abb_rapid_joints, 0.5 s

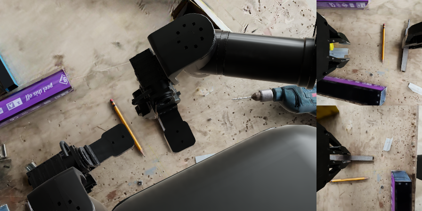R joints -33 -23 69 -82 52 -37 78, 306 -45 18, -9 0 -100, -1 100 0, 17. L joints -9 39 -68 -121 -55 78 -76, 248 160 37, 3 0 -100, -99 -13 -3, 46. Camera 162 20 898, 17 -8 -98, -41 -91 0
T_ROB_R: MoveAbsJ [-33.1,-22.9,69.3,-81.6,52.1,-37.1,77.8], vmax, fine, tool0;
T_ROB_R: g_MoveTo 16.9;
T_ROB_L: MoveAbsJ [-9.2,39.4,-68.2,-121.1,-55.0,78.3,-75.8], vmax, fine, tool0;
T_ROB_L: g_MoveTo 45.5;

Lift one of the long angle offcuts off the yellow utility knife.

T_ROB_R: MoveAbsJ [-33.0,-22.7,69.5,-81.1,52.6,-37.0,77.2], vmax, fine, tool0;
T_ROB_R: g_MoveTo 32.7;
T_ROB_L: MoveAbsJ [-4.5,36.4,-62.5,-116.1,-55.7,73.1,-74.4], vmax, fine, tool0;
T_ROB_L: g_MoveTo 42.6;
